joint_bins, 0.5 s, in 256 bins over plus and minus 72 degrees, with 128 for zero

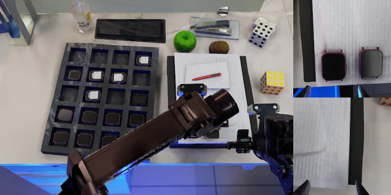R joints 5 58 39 -33 1 4, 278 -280 124, 58 4 -81, 3 -100 -3, 49. L joints -60 137 141 -80 -15 -56, 295 -115 141, 32 -6 -95, -4 -100 5, 49. Camera 1 0 914, 45 0 -90, 0 -100 -1

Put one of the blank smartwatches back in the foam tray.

128 128 128 128 128 128 142 130 137 131 129 128 129 143
